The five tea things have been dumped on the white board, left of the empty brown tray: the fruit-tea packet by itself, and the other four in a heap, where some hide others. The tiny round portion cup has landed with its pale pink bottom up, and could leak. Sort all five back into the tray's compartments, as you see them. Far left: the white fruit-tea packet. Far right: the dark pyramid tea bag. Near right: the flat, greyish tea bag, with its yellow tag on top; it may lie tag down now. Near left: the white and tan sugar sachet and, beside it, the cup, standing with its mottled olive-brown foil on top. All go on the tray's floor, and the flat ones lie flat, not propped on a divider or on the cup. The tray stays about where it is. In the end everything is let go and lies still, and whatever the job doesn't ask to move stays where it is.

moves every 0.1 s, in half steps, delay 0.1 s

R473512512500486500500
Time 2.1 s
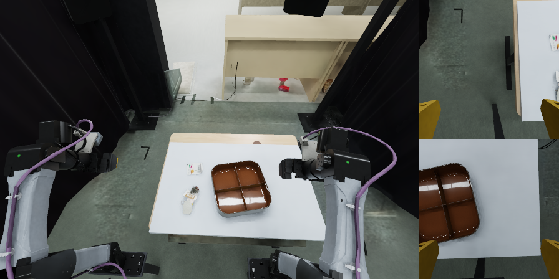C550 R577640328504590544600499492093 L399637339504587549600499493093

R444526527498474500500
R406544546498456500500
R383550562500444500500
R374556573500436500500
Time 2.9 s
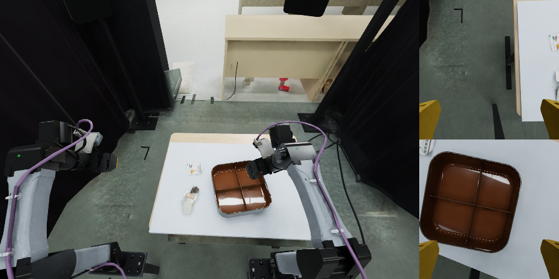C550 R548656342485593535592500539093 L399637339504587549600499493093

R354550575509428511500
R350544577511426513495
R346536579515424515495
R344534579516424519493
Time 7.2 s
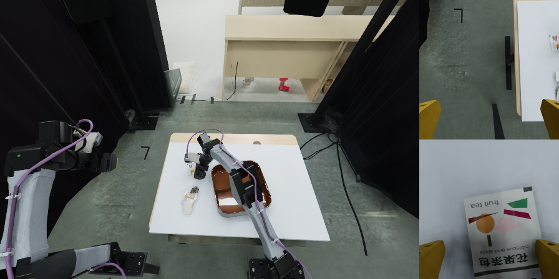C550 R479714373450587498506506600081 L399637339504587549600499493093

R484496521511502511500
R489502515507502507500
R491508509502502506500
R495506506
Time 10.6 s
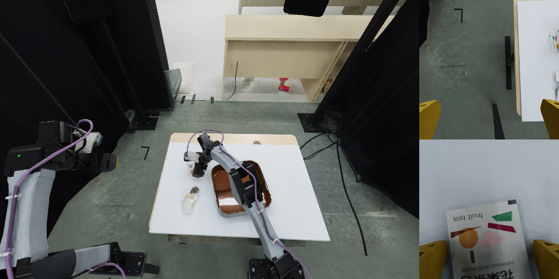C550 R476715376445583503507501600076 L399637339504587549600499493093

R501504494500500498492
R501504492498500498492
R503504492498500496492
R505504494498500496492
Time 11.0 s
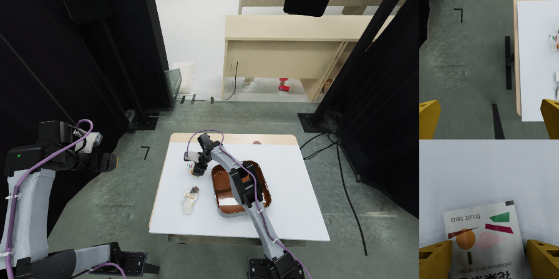C550 R476715377444583504507500600064 L399637339504587549600499493093

R506504496498500498492
R506504496500500496492
R506504496500500496492
R505504494500500496492
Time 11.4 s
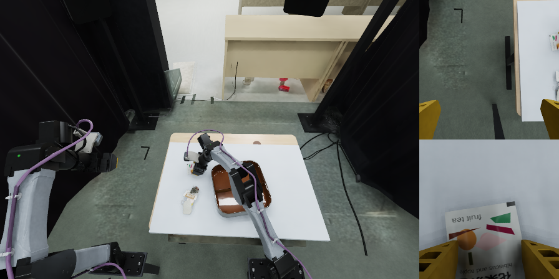C550 R476715377444583504507500600052 L399637339504587549600499493093

R508504495500500496492
R508504495498500496492
R508504495498500496492
R506504496498500496495
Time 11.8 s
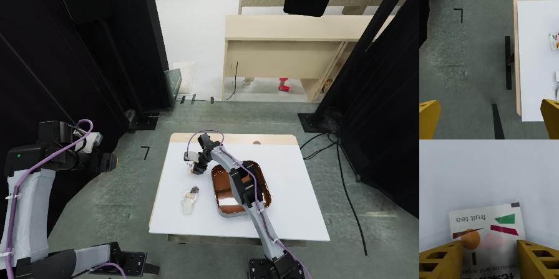C550 R476715377443582504507500600045 L399637339504587549600499493093

R505504494498500496495
R506484496498500496506
R506462496
R506422496
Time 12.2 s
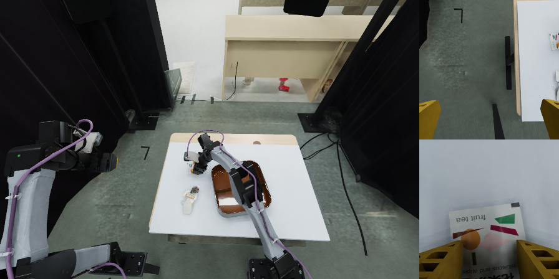C550 R476715377444583503507501600044 L399637339504587549600499493093

R504382498
R497388506506500501500
R491414509508500505500
R496450502504500504500
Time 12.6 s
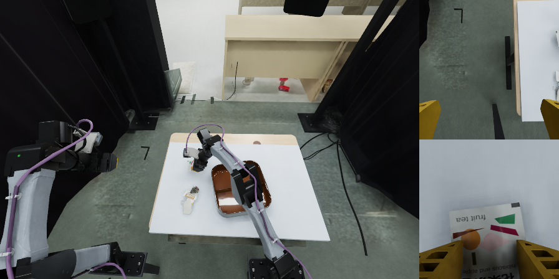C550 R477707376447585501507504600044 L399637339504587549600499493093

R493450507508500505500
R489448513511498507500
R487448517513498509500
R487448517513498509500
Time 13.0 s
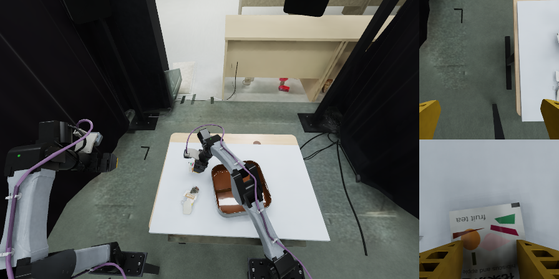C550 R478706374448586499507506600044 L399637339504587549600499493093

R489458513511500507500
R491466509509500507500
R493468509506500505500
R494470504506498505500
R494472504506498505500
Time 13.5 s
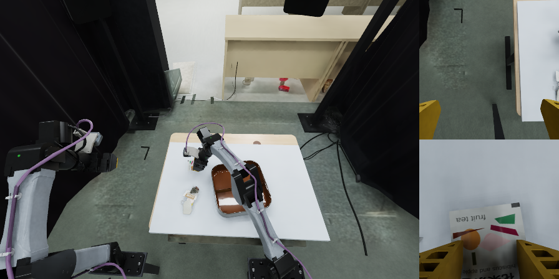C550 R477704376447585501507504600044 L399637339504587549600499493093

R496480500
R498490500
hold
R498508498
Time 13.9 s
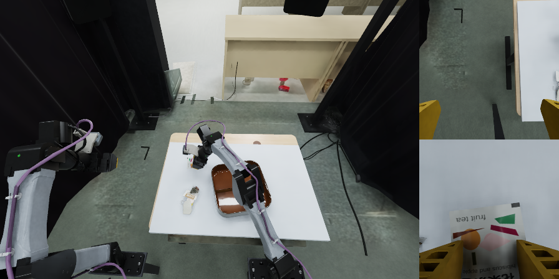C550 R477700376446584503507501600044 L399637339504587549600499493093

R498510498
R498510498
R500510498
R500510500
R500508500
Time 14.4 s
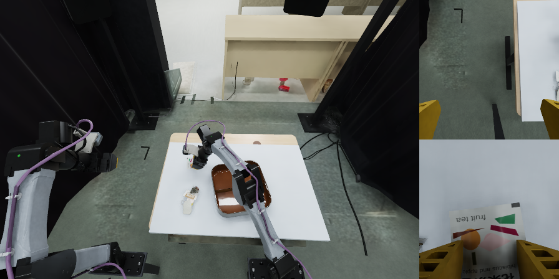C550 R477700376446584503507501600044 L399637339504587549600499493093

R498504502
R498504500
R500504502
R500504502
R521482490498498500500
R542458480498496500500
R583440459498490500500
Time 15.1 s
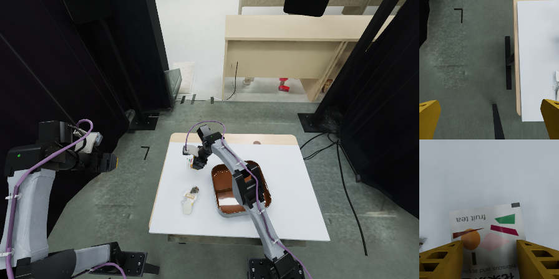C550 R477701375446584501506502600044 L399637339504587549600499493093

R618418448502486500500
R645426438504484502500
R651450431504480502500
R644488424500476500500
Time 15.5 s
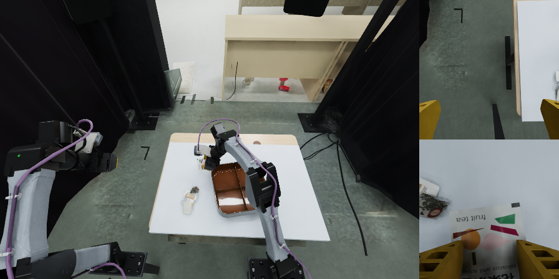C550 R495691368445584500501500600044 L399637339504587549600499493093

R634512424498474500500
R593548436494478499500
R556570451494482499500
R519578468496488500500
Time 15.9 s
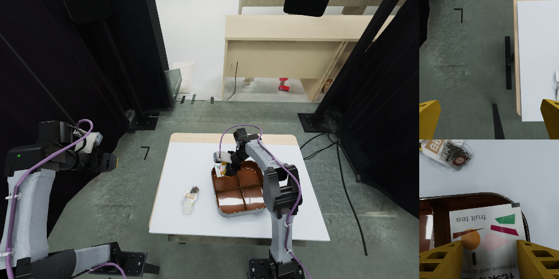C550 R516695360446584496493501600044 L399637339504587549600499493093

R503578484500492502500
R500572496
R498572498
R498570496
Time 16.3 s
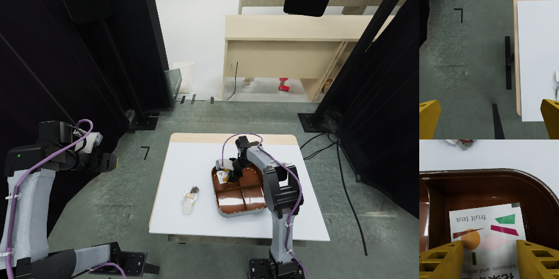C550 R517704358445584495489499599044 L399637339504587549600499493093

R499570492492500501500
R501554490492500499500
R501540488490500499500
R501530486490500499500
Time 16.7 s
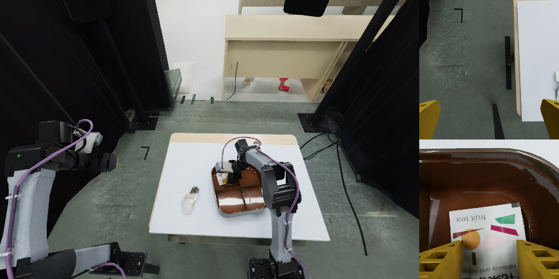C550 R517710359445583497489497599044 L399637339504587549600499493093

R503530484488500499500
R502530482488500499500
R502530482488500499500
R502526482488500499500
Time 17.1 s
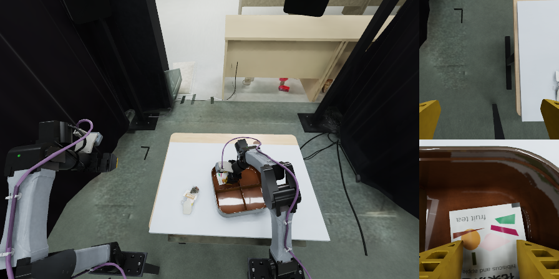C550 R517711359445583497489497599044 L399637339504587549600499493093

R501516486492500499500
R501506490
R501500492
R501498494
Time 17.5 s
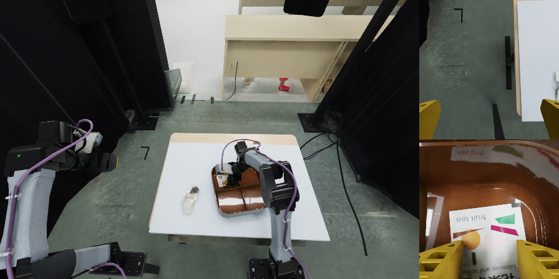C550 R517714357445583494489500599044 L399637339504587549600499493093

R502498496
hold
hold
hold
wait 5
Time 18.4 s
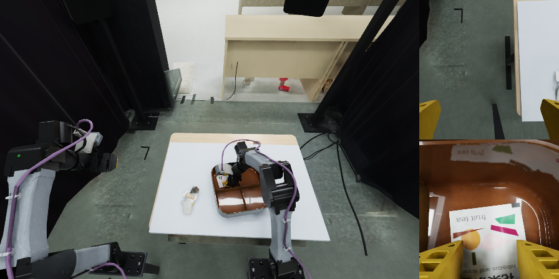C550 R517714357445583493489501599044 L399637339504587549600499493093

hold
hold
R498498502500500500514
R498498502500500500511
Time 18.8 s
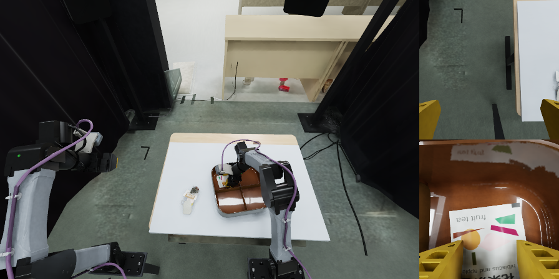C550 R517714356445583493489501599046 L399637339504587549600499493093

R500498502500500500506
hold
R500498504
R498498504
R498498504
R498498504
R498462504
R498428504
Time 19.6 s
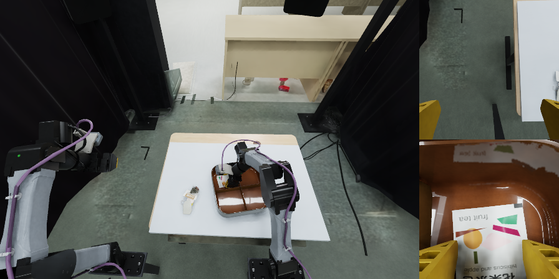C550 R517714356446583492489502599055 L399637339504587549600499493093

R494386504500508498500
R490354501498514494500
R475366492489536485500
R462398481478556476500
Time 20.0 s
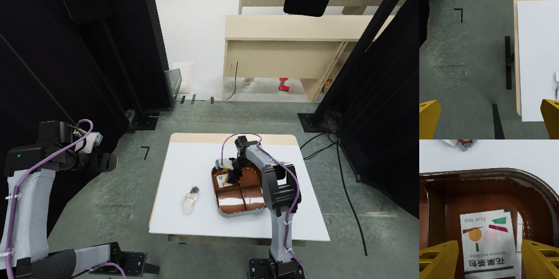C550 R516701358445583493492503600055 L399637339504587549600499493093

R457448469465572467500
R462478473461582461500
R469486485464590459500
R471484492472594458500
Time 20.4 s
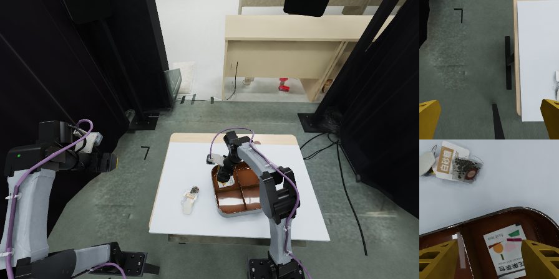C550 R507693353454588492520519596055 L399637339504587549600499493093

R472486496477598460506
R472490496481600461506
R470492499485602461511
R472494500489602463508
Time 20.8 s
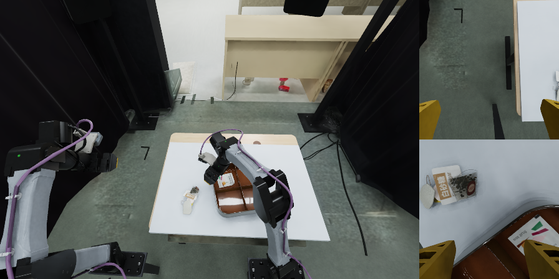C550 R500691349467594494559526577062 L399637339504587549600499493093

R468502501493604462513
R466516499495606462509
R461530495497606462508
R455536494501606464500
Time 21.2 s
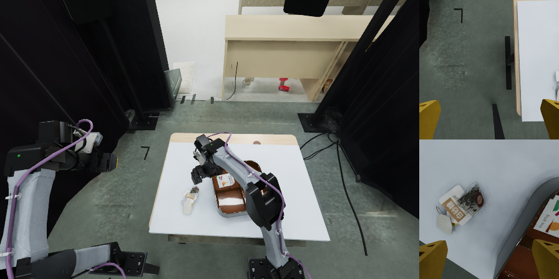C550 R491690346479598499588520542077 L399637339504587549600499493093

R451542494507604465500
R450546496511600469500
R462542501514586473500
R474536506516572477500
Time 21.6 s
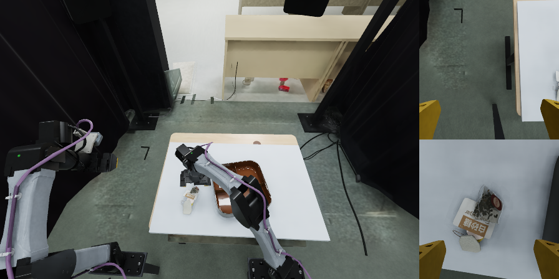C550 R480696341492600502600508502080 L399637339504587549600499493093

R495522514514552481500
R508510519515534485500
R514506521513522487500
R512504521513514489500
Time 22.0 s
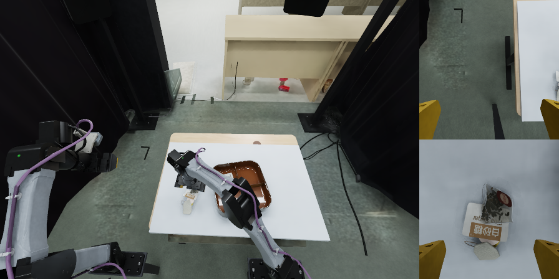C550 R476699340498600504598503480080 L399637339504587549600499493093

R510504519513510489500
R510506519513508489500
R509506517511506491500
R507506511509504491500
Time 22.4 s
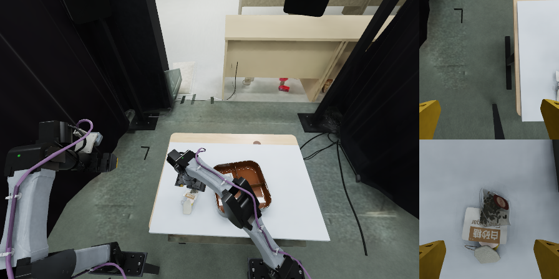C550 R477699341500600506597501476080 L399637339504587549600499493093

R503504508506500496500
R500502504
hold
hold
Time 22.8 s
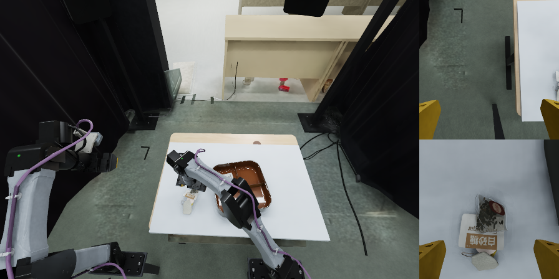C550 R478699342504600509597498475080 L399637339504587549600499493093

R496498502
hold
hold
hold
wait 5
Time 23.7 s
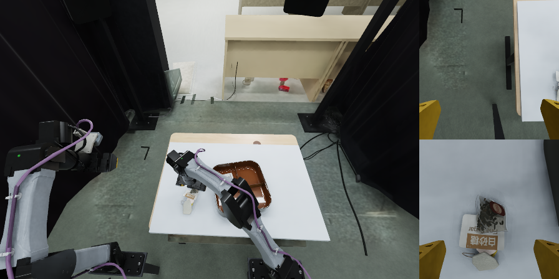C550 R478699342504600509597499475080 L399637339504587549600499493093

hold
R502520498497506510500
R506540498492514519500
R508554495490516521500
R502542500494516523500
R491518513502516522500
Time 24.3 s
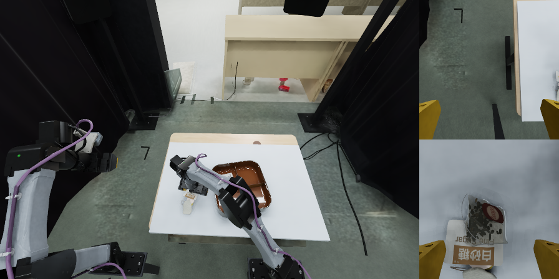C550 R480709340503600503596498473080 L399637339504587549600499493093

R487506511506512520500
R487498509505510516500
R492498505503510512500
R496498502501508510500
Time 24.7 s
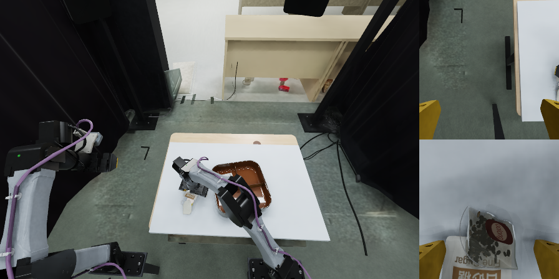C550 R478714342498600505596504471080 L399637339504587549600499493093

R500502498499508508500
R504500496499508506500
R504498496497508506500
R504496496497508506500
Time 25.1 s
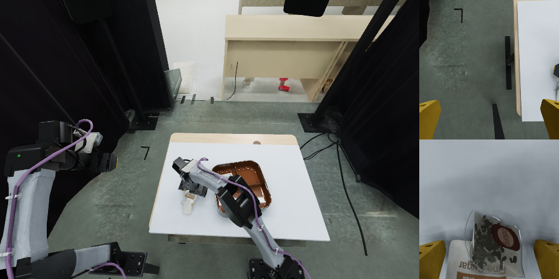C550 R478715342496600507596506471080 L399637339504587549600499493093

R506494496496508504500
R506494496496508504500
R508494495496508504500
R506494496498506504500
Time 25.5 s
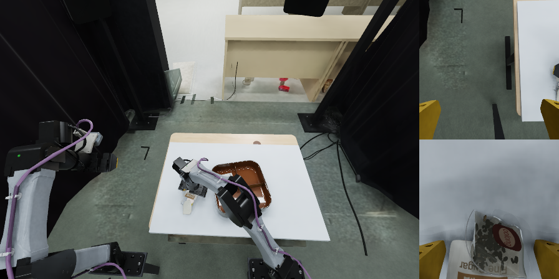C550 R477715342495600506595506470080 L399637339504587549600499493093

R506494496498506502500
R506494496
R504494498
R504494496
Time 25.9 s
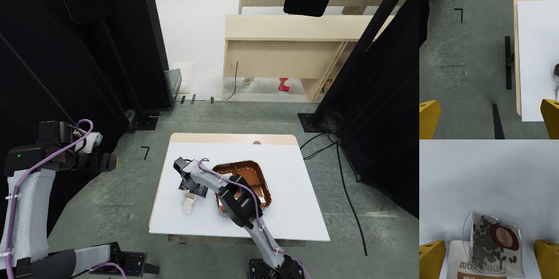C550 R478715342494600506594507468080 L399637339504587549600499493093

R504496496
R504496498
R502496498
R502496500
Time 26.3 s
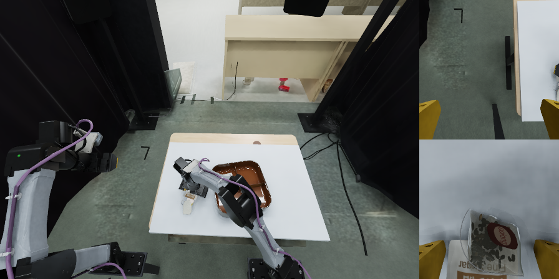C550 R478715342494600506594507467080 L399637339504587549600499493093

R502496500
R502496500
R502496500
R500496500
R500496500
R500496502
R498496502
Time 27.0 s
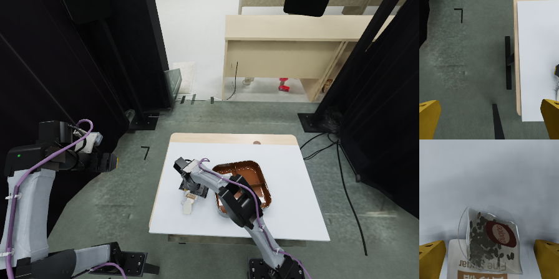C550 R478715341495600505594507467080 L399637339504587549600499493093

R498496502
R498496502
R498496502
R500494500
R502492500
R502494500500498502495
R504498500500498500495
R504504498498500500495
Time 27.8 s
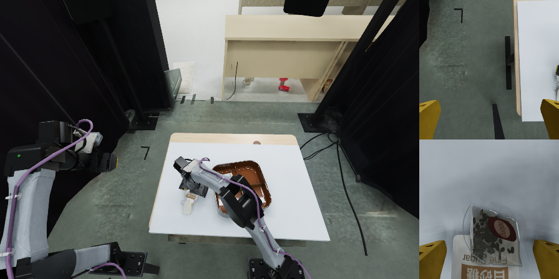C550 R478713342494600506594508467077 L399637339504587549600499493093

R504506498498500498495
R506508498498500498495
R504508498498500498495
R504508500498500500495
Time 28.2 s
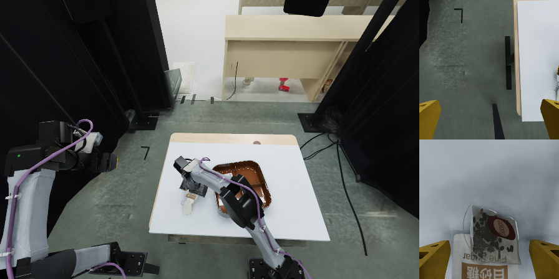C550 R478713342494600506594508467070 L399637339504587549600499493093

R504506498500500500495
R502506498500498500495
R498504500500498500495
R494498504502498502495
